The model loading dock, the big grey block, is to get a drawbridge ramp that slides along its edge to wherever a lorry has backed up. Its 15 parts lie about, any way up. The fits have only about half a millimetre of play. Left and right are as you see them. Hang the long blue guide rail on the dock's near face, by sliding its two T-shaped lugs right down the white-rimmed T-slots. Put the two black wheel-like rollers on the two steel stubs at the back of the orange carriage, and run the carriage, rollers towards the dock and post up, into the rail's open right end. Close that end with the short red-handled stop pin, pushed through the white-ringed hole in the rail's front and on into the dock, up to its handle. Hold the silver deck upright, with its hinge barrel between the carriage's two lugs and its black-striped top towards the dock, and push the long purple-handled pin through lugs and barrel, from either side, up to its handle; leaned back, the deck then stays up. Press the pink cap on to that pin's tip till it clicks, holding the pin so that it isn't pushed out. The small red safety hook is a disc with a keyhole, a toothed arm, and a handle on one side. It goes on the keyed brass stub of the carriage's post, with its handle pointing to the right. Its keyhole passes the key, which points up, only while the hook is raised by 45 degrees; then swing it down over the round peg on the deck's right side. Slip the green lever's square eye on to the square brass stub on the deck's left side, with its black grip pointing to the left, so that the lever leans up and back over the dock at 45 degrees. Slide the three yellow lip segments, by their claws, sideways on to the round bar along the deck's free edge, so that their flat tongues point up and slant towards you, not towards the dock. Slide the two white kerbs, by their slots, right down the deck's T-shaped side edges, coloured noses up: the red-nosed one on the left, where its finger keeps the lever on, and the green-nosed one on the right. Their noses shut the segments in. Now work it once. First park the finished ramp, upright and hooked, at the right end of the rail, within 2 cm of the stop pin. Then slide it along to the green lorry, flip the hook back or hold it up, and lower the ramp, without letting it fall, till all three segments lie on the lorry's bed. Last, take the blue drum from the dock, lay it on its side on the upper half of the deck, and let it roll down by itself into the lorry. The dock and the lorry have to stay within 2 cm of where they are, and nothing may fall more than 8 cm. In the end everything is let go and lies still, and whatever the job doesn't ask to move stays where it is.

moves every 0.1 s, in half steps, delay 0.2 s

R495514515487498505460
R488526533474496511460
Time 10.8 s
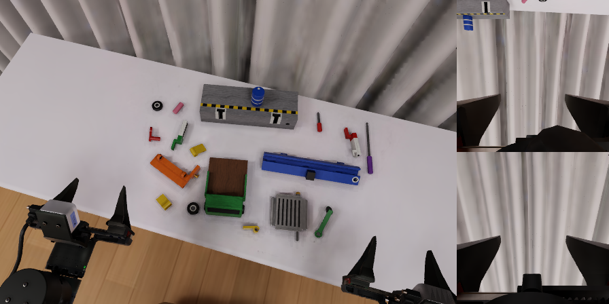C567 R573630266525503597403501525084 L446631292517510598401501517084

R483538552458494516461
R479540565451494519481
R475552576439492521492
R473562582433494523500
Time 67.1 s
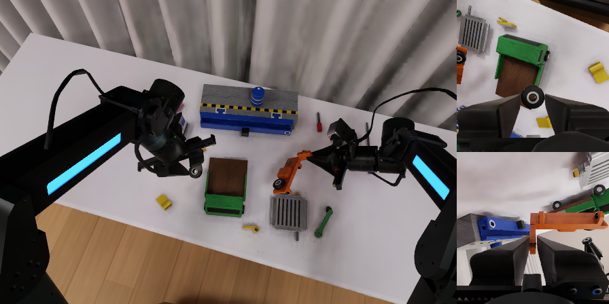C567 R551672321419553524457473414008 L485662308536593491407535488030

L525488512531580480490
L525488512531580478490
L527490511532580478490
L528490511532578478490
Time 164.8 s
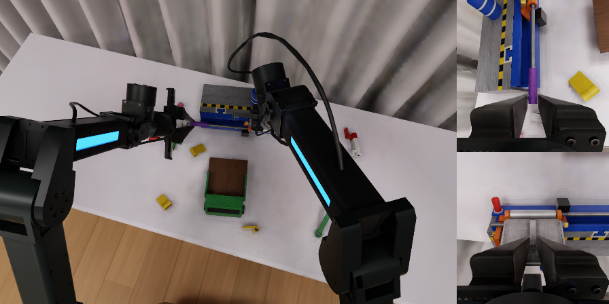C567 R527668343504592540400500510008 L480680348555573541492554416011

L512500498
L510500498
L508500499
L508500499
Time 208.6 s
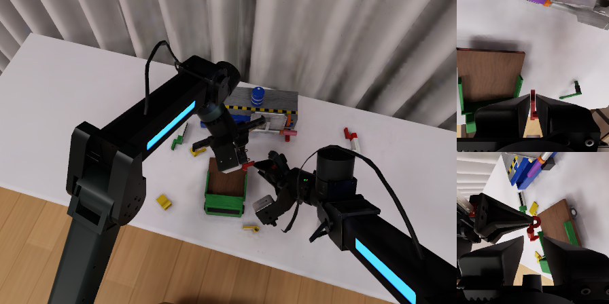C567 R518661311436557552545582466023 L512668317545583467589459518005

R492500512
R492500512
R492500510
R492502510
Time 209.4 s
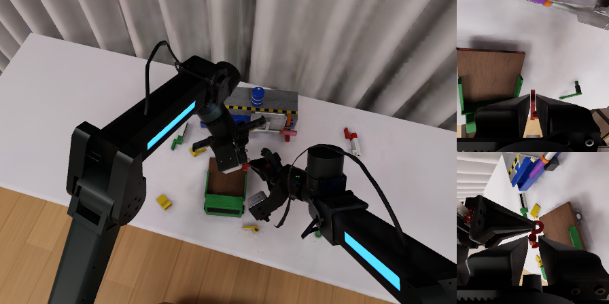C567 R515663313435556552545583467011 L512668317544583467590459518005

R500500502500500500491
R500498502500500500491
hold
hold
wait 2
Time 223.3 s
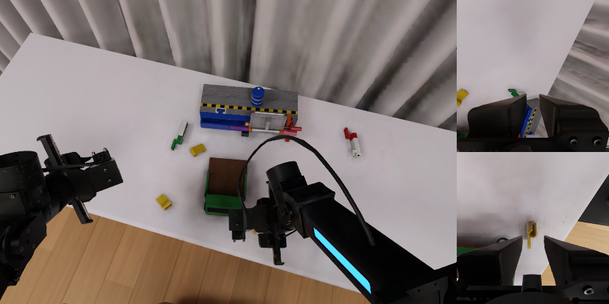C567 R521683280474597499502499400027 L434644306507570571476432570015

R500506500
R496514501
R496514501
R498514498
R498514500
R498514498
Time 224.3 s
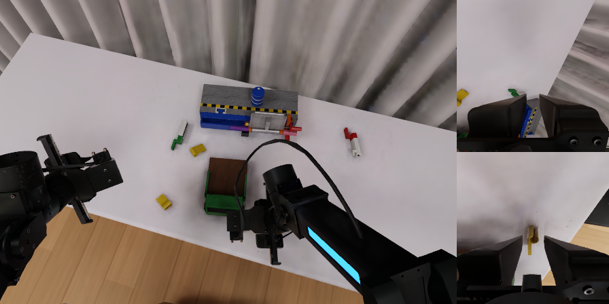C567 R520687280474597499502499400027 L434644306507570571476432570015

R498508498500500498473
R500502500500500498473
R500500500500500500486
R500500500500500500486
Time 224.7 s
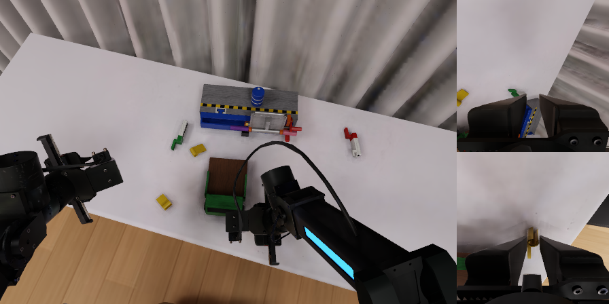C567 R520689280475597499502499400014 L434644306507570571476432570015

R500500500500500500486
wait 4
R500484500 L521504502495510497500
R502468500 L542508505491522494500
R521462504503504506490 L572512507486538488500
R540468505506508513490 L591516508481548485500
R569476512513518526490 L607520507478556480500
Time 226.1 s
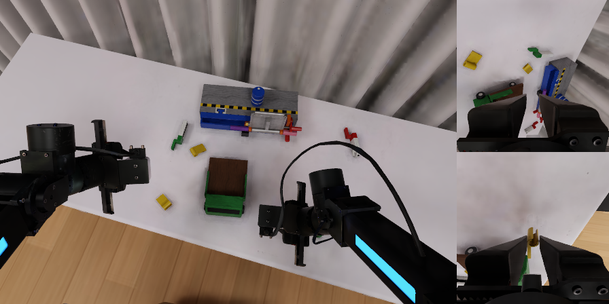C567 R535682283460591511486506401014 L458649310545576547500448585015

R533450569547520567490 L620520502478556469500
R512450573549510566490 L620520500475554466500
R498446576550506564490 L618520499475552464500
R469450573546500552490 L618518499475548464500
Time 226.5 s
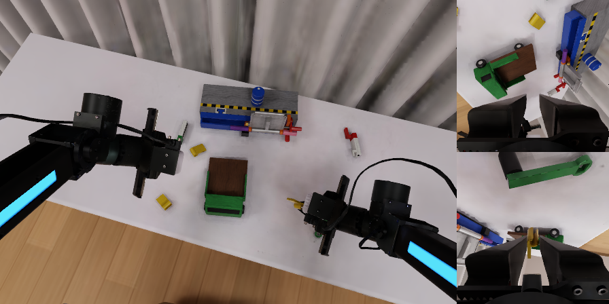C567 R545676294433563540463519409014 L480652312570570516522458588015

R447452567542498541490 L615518497473544464500
R442462551529496527490 L613516497473540464500
R448468536521496516490 L609518496471536463500
R471480520512498508490 L596516492474528468500
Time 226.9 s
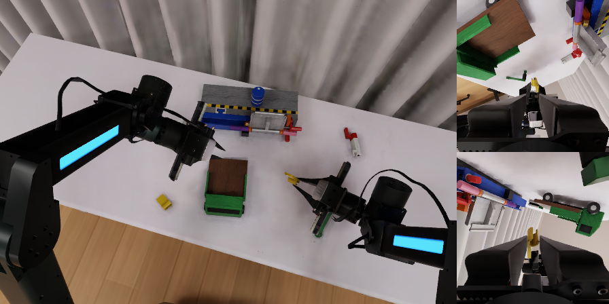C567 R539670306420528553455530416015 L503656315584552485539462584015

R490490510505500503490 L583516489475522474500
R503496506 L564514484483512485500
L551516476489506494500
L528512485
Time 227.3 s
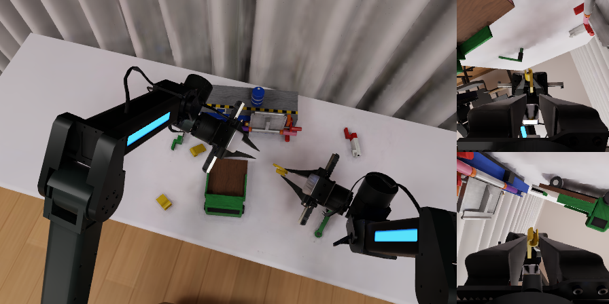C567 R534667310418520553455533417015 L520659315588533465546465582015

L511508494
L499506496
L499506496
L499506496
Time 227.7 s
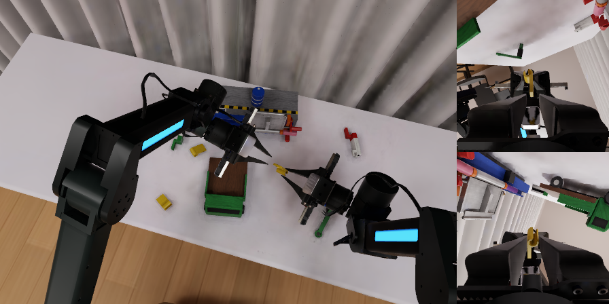C567 R534666310418520553454533417015 L526660313588531462547465581015

L499506496
L497506496
L497506496
hold
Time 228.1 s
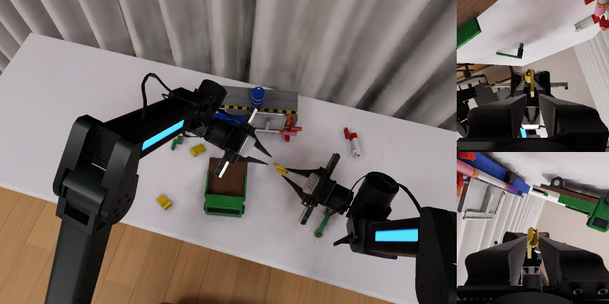C567 R534667310418520554454533417015 L526660313588530462547466581015

hold
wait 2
L510504498500500498500
L517506495501500496500
L514504497
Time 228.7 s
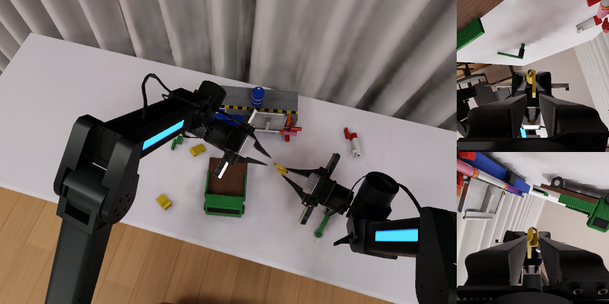C567 R534666310418520554454533417015 L526660313588530462547467582015

L516502497
L515500495
L515500495
L515500495
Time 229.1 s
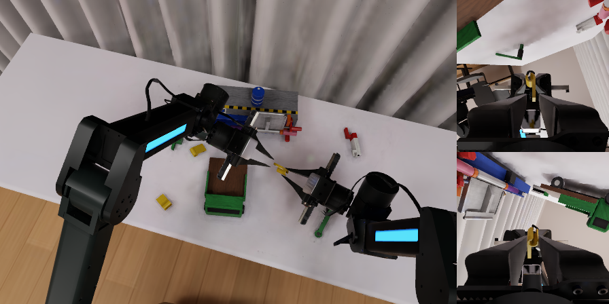C567 R534666310418520554454533417015 L528662312588529462546466582015

L514498497
L512498498
L512498498
L508498499502500500485
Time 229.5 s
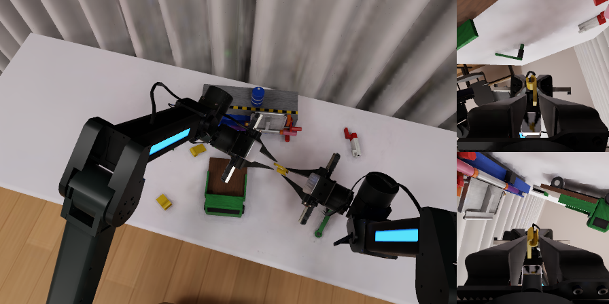C567 R534666310418520554454533417015 L530663311588528462546467582015

L506496501502500500485
L504496501502500502495
L504496499
L502498500
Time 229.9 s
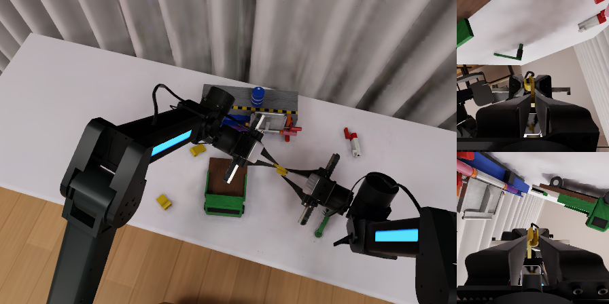C567 R534667310418520553454533417015 L531663311588528462546466582004

L502498500
hold
hold
hold
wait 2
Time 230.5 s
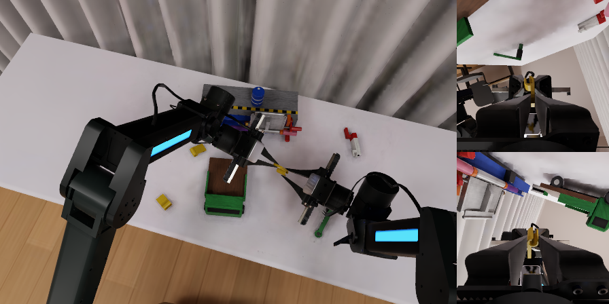C567 R534666310418520553454533417015 L531662311588528462546467582004

R498502500500500500514
R500502500500500500511
R498502498500500500509
R495500495 L499498504
R497500494 L497498505
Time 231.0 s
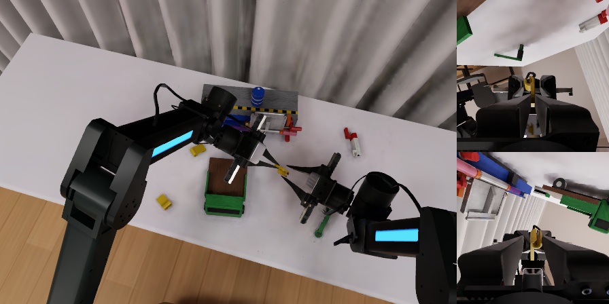C567 R535667311419521555453533418024 L531663310588529462547466582004

R497500494 L497498505
R506498489
R516496485
R522494486
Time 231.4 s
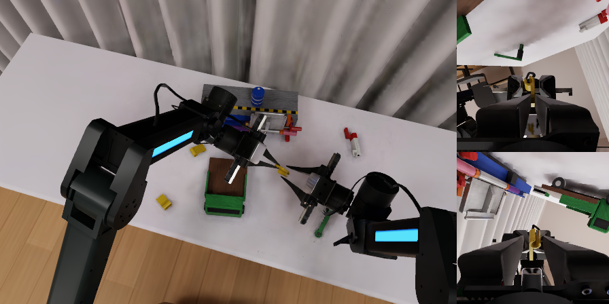C567 R534667310418520554454533418024 L531663310588529462547466582004

R513494492
R509496492
R511496492
R515494491
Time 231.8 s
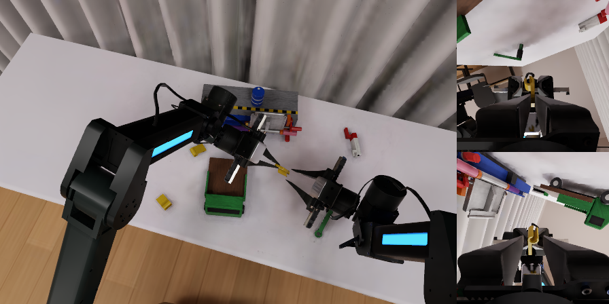C567 R537666308418520554454533418024 L531662311588529462547466582004

R514494489
R512494490
R507496493
R504496497
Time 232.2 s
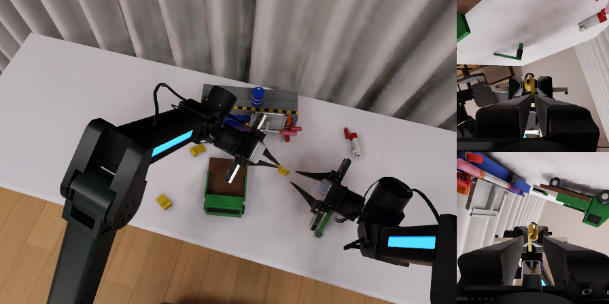C567 R540666307418520554454533418024 L531662311588529462547466582004

hold
hold
hold
hold
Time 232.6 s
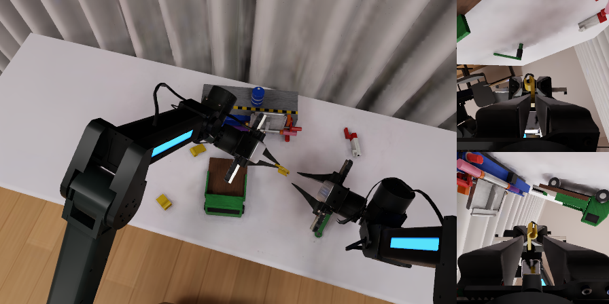C567 R540666306418520554454532417024 L531662311588529462547466582004

hold
hold
hold
R513496492 L497482505500498502497
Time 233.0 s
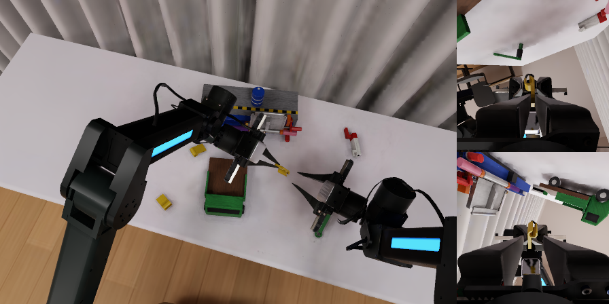C567 R540665306418520554454533418024 L531662311588529462547466582004

R525492483500502498500 L494464509501496504497
R542486474494516489500 L486436521501492508497
R549482469490528481500 L481420530504488511497
R568474463486542468500 L469416542504482520497
R583470456483552461500 L461416552505478526497
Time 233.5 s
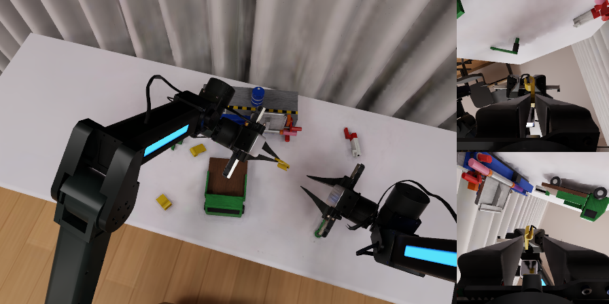C567 R546662302422524558451534420024 L530655313588531464545467583004

R592468450477558455500 L450434568504468532497
R596472446475562454500 L439452578502462534497
R598472445471560453500 L435484587503456536497
R599472443469560455500 L434504592503452536497
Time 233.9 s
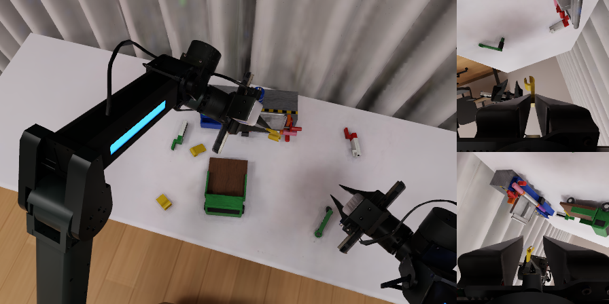C567 R561653295453545576437542435024 L523640324587544479537469588004

R590474447470554459500 L442538582504456532497
R582474450475548462500 L453560574505462526497
R564478460478538471500 L469572554505472517497
R553480468483530477500 L479574542505478513497
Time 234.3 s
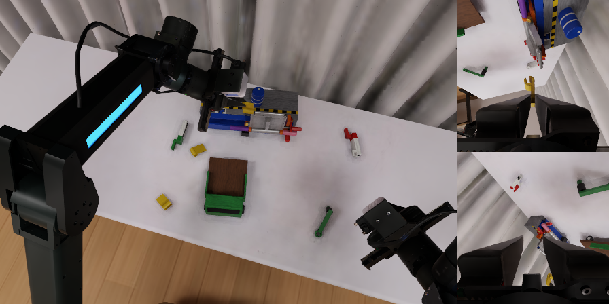C567 R577647285496565576431553451024 L511643339579561502518474595004

R531488482491518485500 L507550525503486508497
R515494493497508492500 L531524515503492504497
R504494501 L530506507
R503494504 L515502505
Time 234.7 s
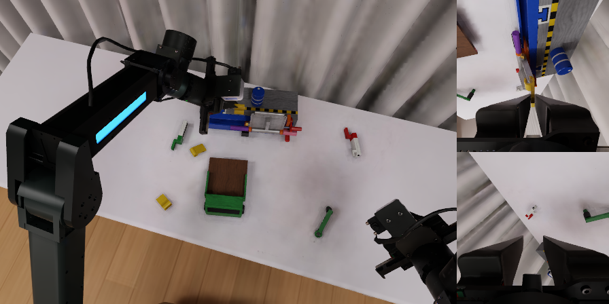C567 R585645280516571569431557456024 L509654345573567511509475596004

R503494506 L501498508
R503494506 L499500508
R503492504 L499500508
R503494504 L499500508
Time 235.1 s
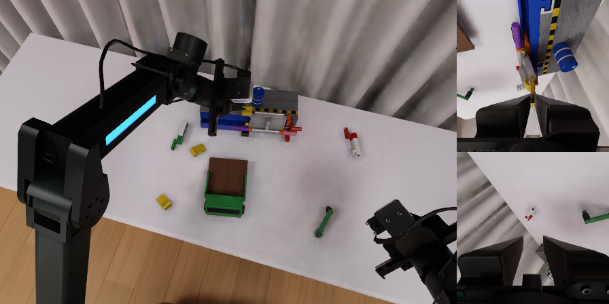C567 R585645280516571568431557456024 L512655344574567510510475596004

L499500506
hold
hold
hold
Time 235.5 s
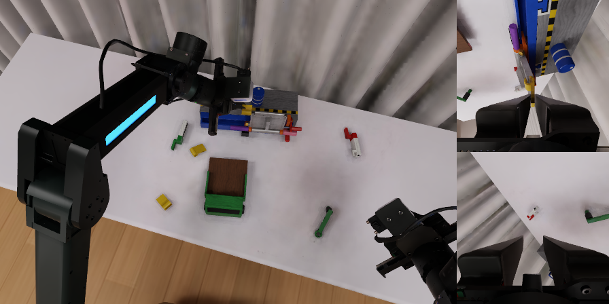C567 R586644280517571569431558457024 L512655345573567512509474596004

hold
L504500501502500502497
L511502502
L509502502
L506500499
L504500497
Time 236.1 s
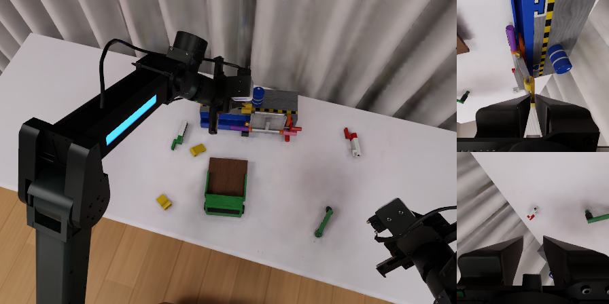C567 R586644280517571569431558457024 L512655346572568513508473596004

hold
hold
L501500496
L499500496
L499500496
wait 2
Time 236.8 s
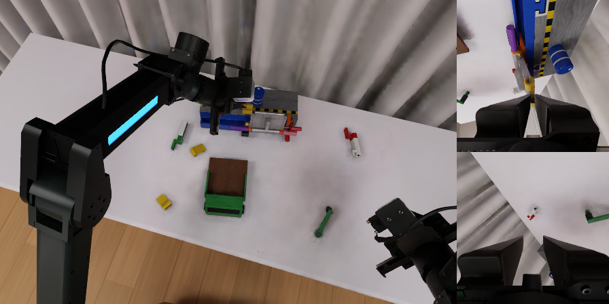C567 R586644280517571569431558457024 L513656346572568513508473596004

L500496498
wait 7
L500500498500502498497
L500498498
hold
hold
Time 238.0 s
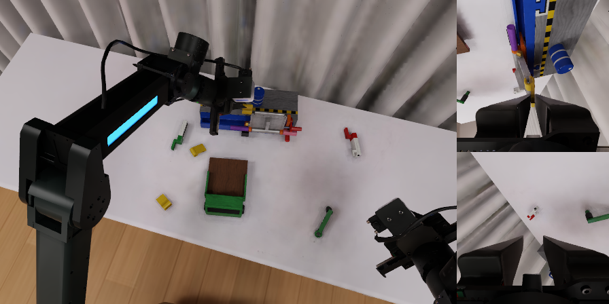C567 R586644280517571569431558457024 L513655346572568513508473596004

hold
hold
hold
hold
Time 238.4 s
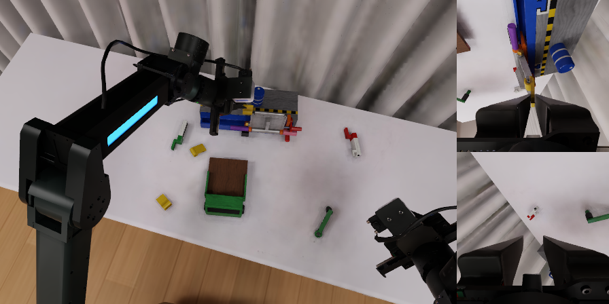C567 R586644280517571569431558457024 L513655345573567512509473596004

hold
L500500502
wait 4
L502502502
L504504501498498502497
L506504501
L508508499
L510510498
